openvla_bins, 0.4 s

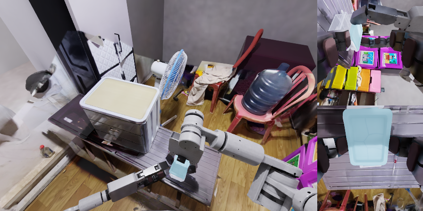R 123 345 860, -1 68 73, -88 -36 32, 80. L 31 337 790, 90 -23 36, 11 -69 -71, 101. Base. Camera 942, 0 -69 -73

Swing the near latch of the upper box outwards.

128 128 128 127 168 171 76 128 128 128 128 128 128 251 128 128 128
